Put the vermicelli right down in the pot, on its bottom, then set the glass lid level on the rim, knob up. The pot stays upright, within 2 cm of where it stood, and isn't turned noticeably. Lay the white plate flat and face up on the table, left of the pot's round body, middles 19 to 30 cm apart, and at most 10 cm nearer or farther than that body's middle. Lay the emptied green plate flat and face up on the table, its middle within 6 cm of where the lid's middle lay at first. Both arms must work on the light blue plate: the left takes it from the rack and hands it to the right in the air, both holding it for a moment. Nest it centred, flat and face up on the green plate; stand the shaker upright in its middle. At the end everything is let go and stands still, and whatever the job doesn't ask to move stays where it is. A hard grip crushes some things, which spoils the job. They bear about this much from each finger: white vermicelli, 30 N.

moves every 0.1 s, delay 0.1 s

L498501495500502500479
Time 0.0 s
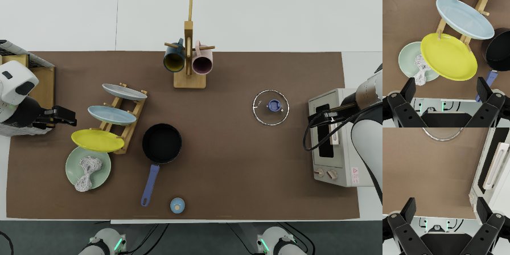C583 R603641270507599488599495514088e607584160 L410641266505599487599497510087e404586157

L495501489501503500479
L489505477502506500479
L484507464503509500495
L479513455504510501500
L478517449505511501500
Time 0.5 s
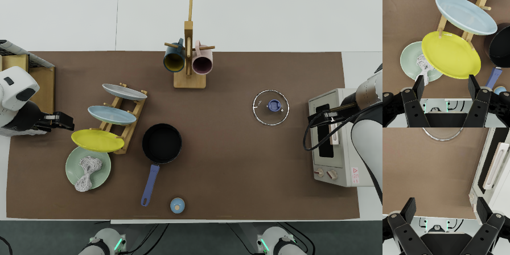C583 R603641270507599488599495514088e607584160 L408643263504599487600496504066e404585153

L479524450505510501500
L480530452505510501500
L481536456505509501500
L482539458505509502500
L483540461504508502500
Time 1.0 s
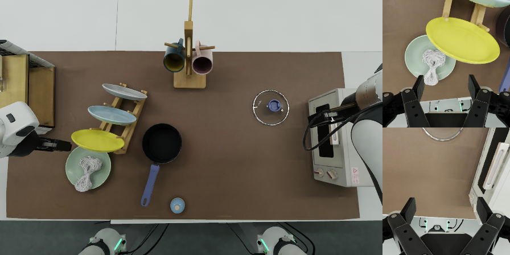C583 R603641270507599488599495514088e607584160 L403652250504600491600496491066e404583136

L483539462504508502500
L483539464504508502500
L484539465505508502500
L484539466505507502500
L485539467504507502500
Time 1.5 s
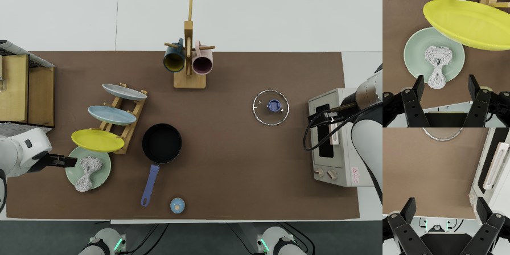C583 R603641270507599488599495514088e607584160 L398668240502600493598496482066e405584125

L486539468504507502500
L487540470504507501500
L487540473504506501500
L488541474504506501500
L488540475504506502500
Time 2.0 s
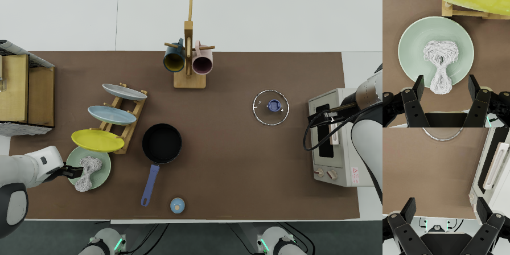C583 R603641270507599488599495514088e607584160 L395684231502600495597497475066e405585119

L489536477504505502500
L491526480504504502500
L492520483503504501500
L492516485503503501500
L492513487503503501500
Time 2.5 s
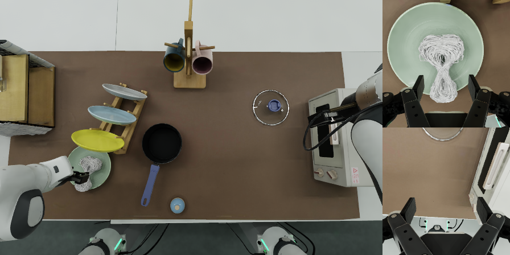C583 R603641270507599488599495514088e607584160 L393698226501600497595498470066e404585118

L492512488503503502500
L493509489503503502500
L494506491503502501500
L494504491503502501500
L493504492502502501500
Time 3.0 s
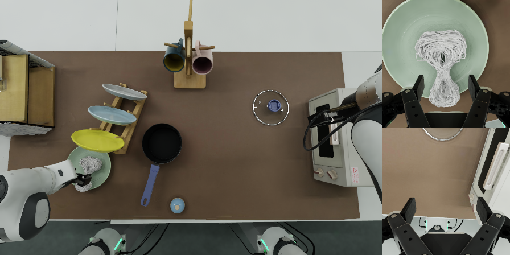C583 R603641270507599488599495514088e607584160 L392703224501600498595498468066e404585118

L493505491502502501500
L493505492502502501500
L493503493502502501500
L494501494502501501500
L494499495
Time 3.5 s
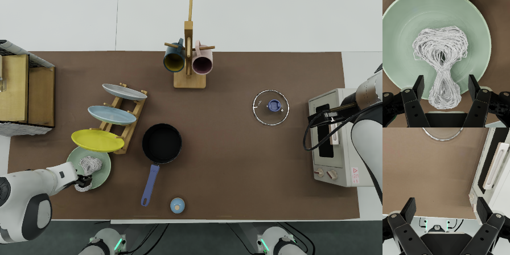C583 R603641270507599488599495514088e607584160 L392706222501600498594498467066e404585118

L494498496
L494497496
L495497496
L496497496
L497497496
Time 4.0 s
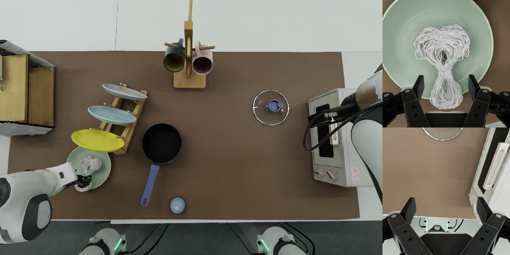C583 R603641270507599488599495514088e607584160 L391706222501600499594499467066e404585117

L499497497
L500498498
hold
hold
hold
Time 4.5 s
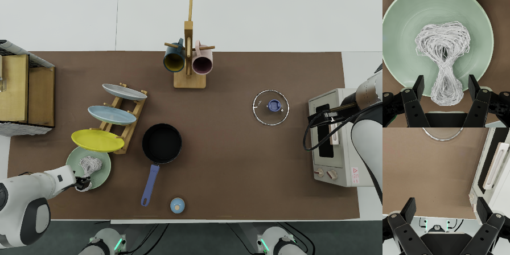C583 R603641270507599488599495514088e607584160 L390705221500600500594500466066e404586115

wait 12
L500505501
L500509501
L500517502
L500524502
L501529501
L501531500
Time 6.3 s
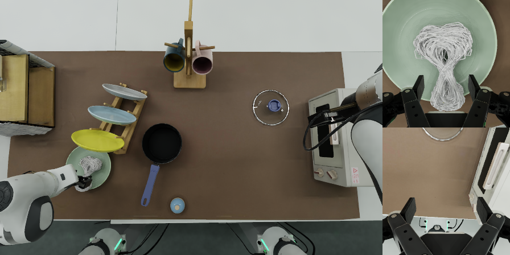C583 R603641270507599488599495514088e607584160 L390709221500600500594500466066e404585118

L501526500
L501521500
L501513500
L501506500
L501502500
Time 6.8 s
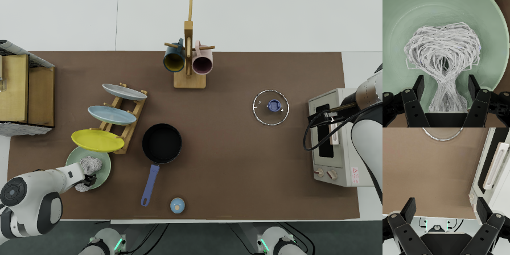C583 R603641270507599488599495514088e607584160 L390718221500600499594500466066e403584126

hold
hold
hold
hold
hold
L502500499
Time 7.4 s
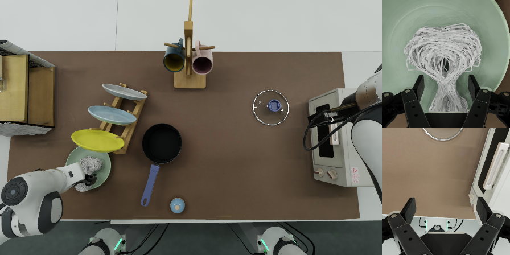C583 R603641270507599488599495514088e607584160 L390718222500600500594500466066e403584126

hold
L502500499501501500460
L501499499501501500460
L501499499501500500460
L501498499500500500476
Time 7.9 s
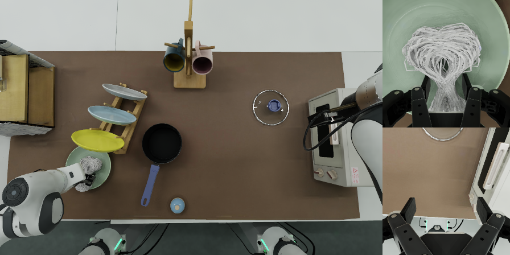C583 R603641270507599488599495514088e607584160 L390719221500600500594500466041e403584126

L501498500500500500492
L501498500
L501498500
L500498500
L500498499
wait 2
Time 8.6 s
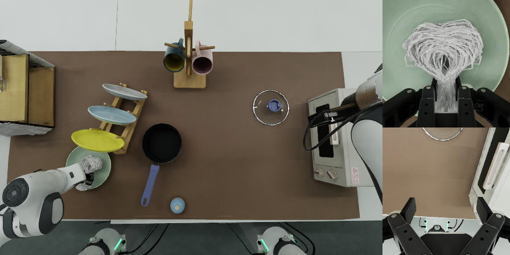C583 R603641270507599488599495514088e607584160 L390718222500600500594500466025e403584126

hold
hold
L500496499
L500491499
L500481500
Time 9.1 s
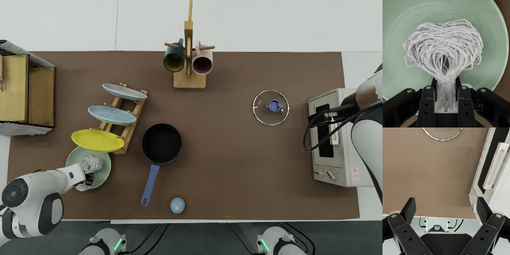C583 R603641270507599488599495514088e607584160 L390718221500600500594500466025e403584125

L499472501
L499465503
L499462504
L499462504
L499463504
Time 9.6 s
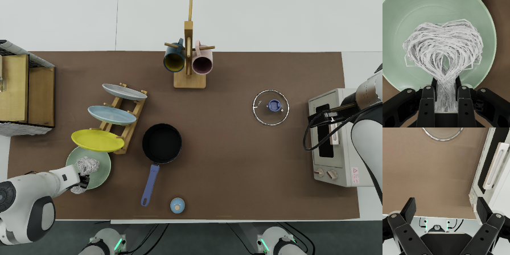C583 R603641270507599488599495514088e607584160 L391708220500600500594499466025e404585117

L499469504
L499476504
L499485504
L499493504
L499497504
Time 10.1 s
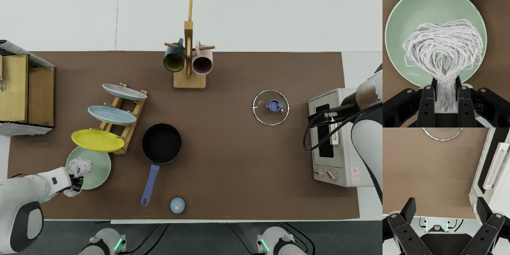C583 R603641270507599488599495514088e607584160 L391699220501600501594500466025e404587110

L499498504
L499498504
L499498505
L499499504
L499500504
L499501503
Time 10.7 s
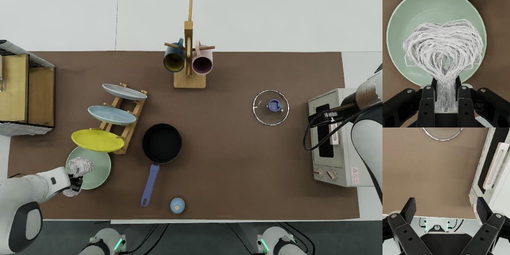C583 R603641270507599488599495514088e607584160 L391698221501600501594500466025e404588109

L499502502
L499502502
L500503502
L500502502
L500502501
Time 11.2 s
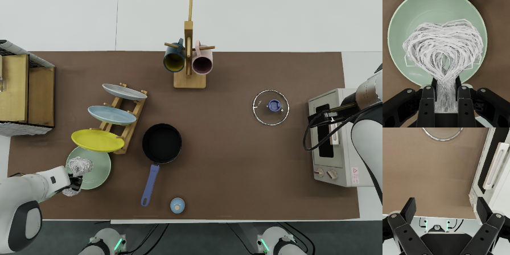C583 R603641270507599488599495514088e607584160 L390698221500600500594500466025e404587110

hold
hold
hold
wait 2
R500505502500500500495 L504497497501498500500
R499511505501499500495 L509494495501497500500
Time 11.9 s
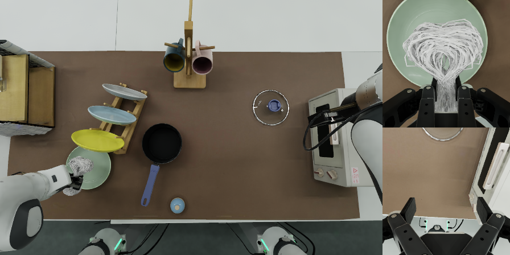C583 R603641270507599488599495514087e607584160 L390698221500600499594500466025e404587111

R499523511501499501495 L520489488501494500500
R498534516502498501500 L530483482502491500500
R498542520502497502500 L538478477502489499500
R498546521502496502500 L544475473503488498500
R498546520503496502500 L545476471504488497500
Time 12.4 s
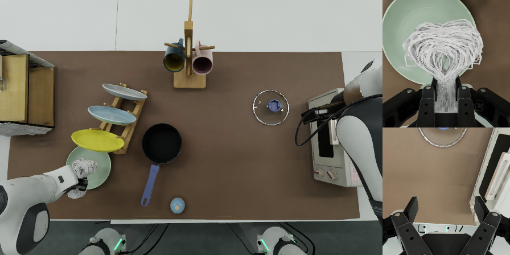C583 R602650274507599489599495515082e606585163 L397695219497600498597502475025e406589107

R497545520503496503500 L545478469504488497500
R497543519503496503500 L544480469504488497500
R497542519503496503500 L544482470504488497500
R497542520503496503500 L545483473504487497500
R497543520503497503500 L546485476504486497500
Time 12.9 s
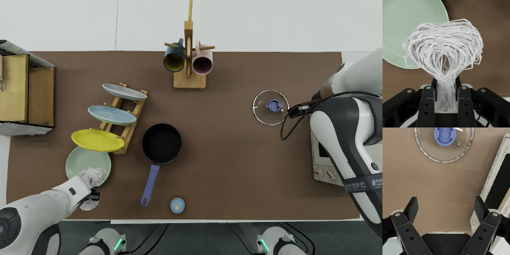C583 R601667282506600492598496519082e606587169 L413686211497600500600503492025e408595094

R497543520503497504500 L547487482503484497500
R497544520503496504500 L548488487503483498500
R497543521503496504500 L549488493502482498500
R497543521503497504500 L550489498502481497500
R496543521503497504500 L551491503502480497500
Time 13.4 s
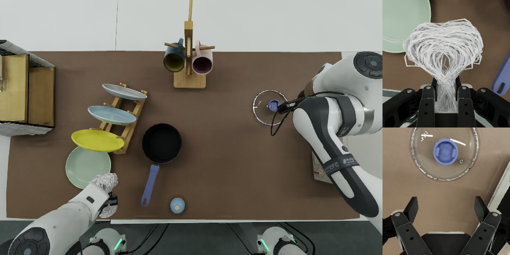C583 R601684289505600495597496523082e606590176 L430682207495600503599505514025e410598089

R496543521503497505500 L551494508501480497500
R496542521503497505500 L550497513500480497500
R496542521503497505500 L549499519499480496500
R496534518502497504500 L547502526499479496500
R496526515502497504500 L545504530499479496500
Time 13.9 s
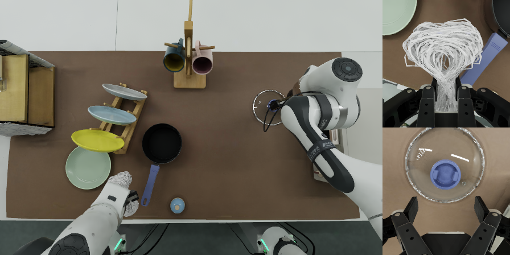C583 R600700296503600498597498526082e606595184 L447679210493600506592504540025e414596093

R496513511502498503500 L543506533499480496500
R496504509502499503500 L542507535499480495500
R496498507502499503500 L539509538499481495500
R496497506501499503500 L535511540499482496500
R496497506501499503500 L529513543499484496500
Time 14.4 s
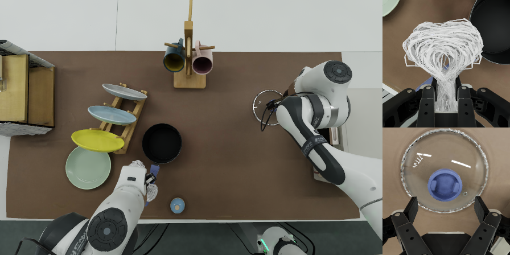C583 R600706298502600499596498527082e606597187 L461682221492599506578502562025e422591108

R497498505501499503500 L523515546499485497500
R498498504 L519516547499486497500
R499500503 L518517548499487498500
R499501502 L518518548499488497500
R499501502 L519518547499488497500
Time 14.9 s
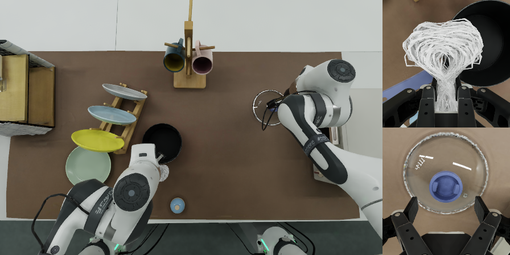C583 R600705299500600499596500528082e606597187 L468687237491599506565501576025e424587129

R499501501 L519518547499488496500
L520518546498488495500
L519515538497490494500
L517514530497492494500
L512510518496495495500
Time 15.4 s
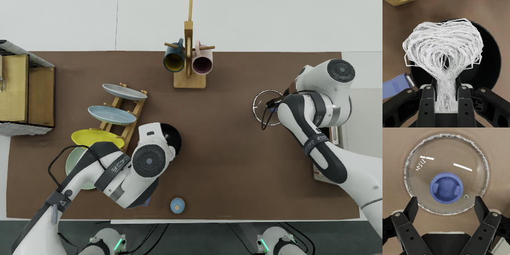C583 R599705299500600500596500528082e606598188 L472693253489599508553499585025e415586155

L508506507497497497500
L505502500
L502500497
L500504496
L499509497
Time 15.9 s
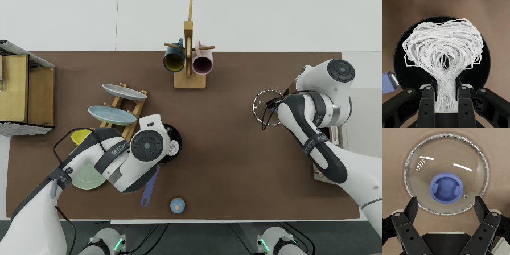C583 R599705300500600500596500528082e606598188 L475695257494600505550499587025e409589165

L498519498
L498528498
L498533498
L500534499
L500532499
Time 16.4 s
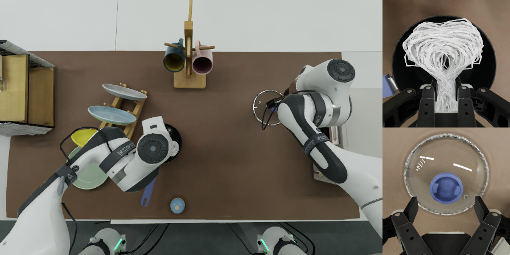C583 R599705300500600500596500528082e606598188 L475700256491599506549499587025e408590168

L501529500
L501527500
L501526499
L500524499
L500522499
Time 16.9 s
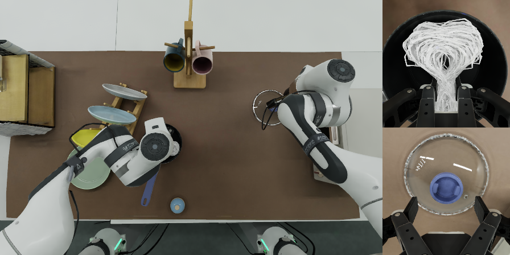C583 R599705300500600500596500528082e606598188 L475708256492600505549500587025e406592173

L499520499
L499519499
L499519498
L499518498
L500515498
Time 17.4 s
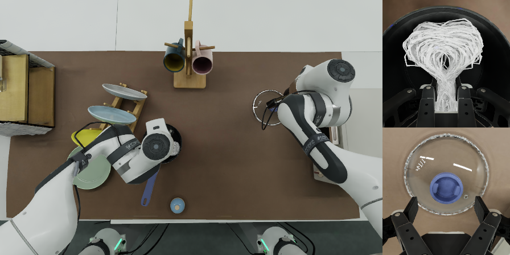C583 R599705300500600500596500528082e606598188 L475713256492600505549500587025e406594176

L500515498
L500515499
L499514499
L499515498
L499515498
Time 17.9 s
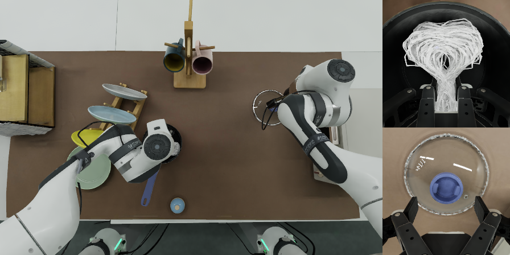C583 R599705300500600500596500528082e606598188 L475715256492600505549500587025e406595178

L499513498
L499511498
L499509499
L499508499
L499507499
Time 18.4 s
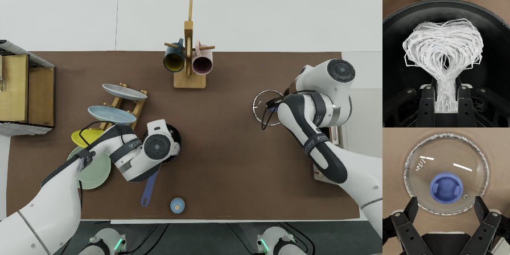C583 R599705300500600500596500528082e606598188 L475717256492600505549500587025e405595179

L500505499
L500502499
hold
hold
hold
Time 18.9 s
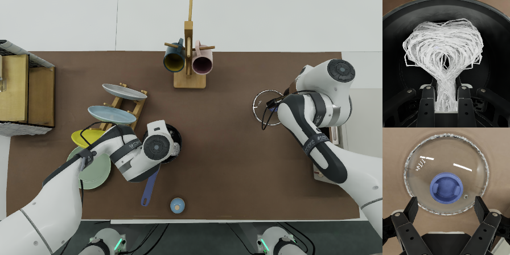C583 R599705300500600500596500528082e606598188 L474719256493600505550500587025e405596179

R500504500 L500499500500500500534
R500508500 L500498500500500500534
R500516501 L500498500500500500534
R500524501 L500497500500500500521
R500530502 L500493500500500500507
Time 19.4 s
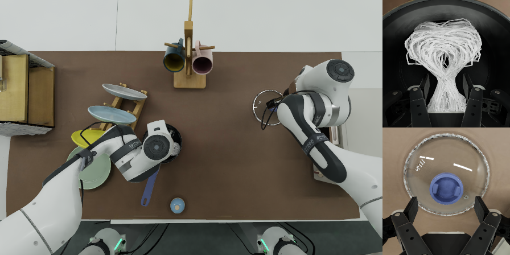C583 R599706300500600499596500528082e606598188 L474719256493600505550500587056e406596179

R500532502 L500488500
R501528501 L500477500
R501522500 L500465499
R501513500 L498456498
R501507499 L494451497
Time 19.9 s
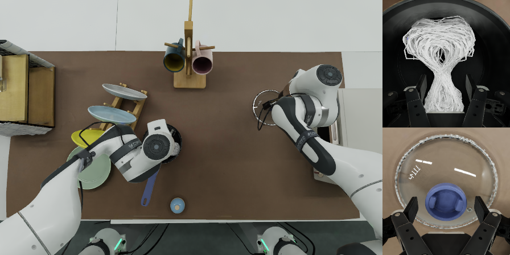C583 R599716300499600499596501528082e606601192 L476715256494600505549498587059e406595177

R501503499 L490451493499503503464
R501502499 L488453488498505504464
R501502499 L484460476497510506465
R501502499 L481466467496515508481
R501502499 L476474458495519511500
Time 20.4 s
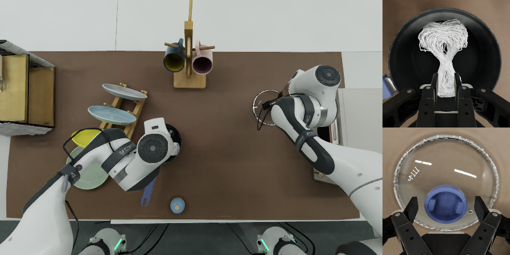C583 R599717300499600499596501528082e606601192 L476700254493600504554501584024e410589166

R501502498 L472480453496521513500
R501501498500500499460 L468486451496522514500
R501500499500500499460 L465489452496523514500
R501499499500500499460 L462492455496523514500
R501498500500500499460 L461493458496524514500
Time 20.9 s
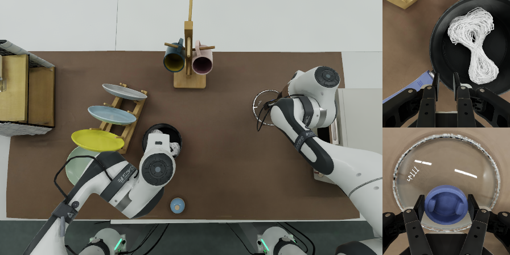C583 R599717300499600499596501528061e606601192 L469695239480598501574514566023e418586147

R501498500500500499460 L459495463496524513500
R501498500500500499460 L459497465496524513500
R501498500500500499460 L458500467495524512500
L457501468494524512500
L455502471494524512500
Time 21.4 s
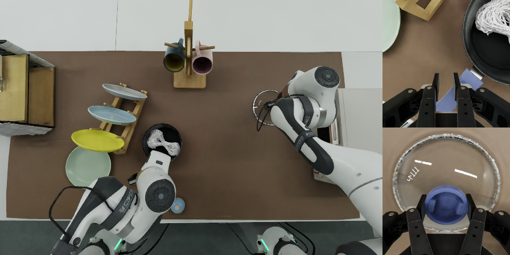C583 R599717300499600499596501528058e606601192 L457695228465594504587530539023e423586130

L454503473495524513500
L452504477496525513500
L451506481497526513500
L449509486497526513500
L448510489497526513500
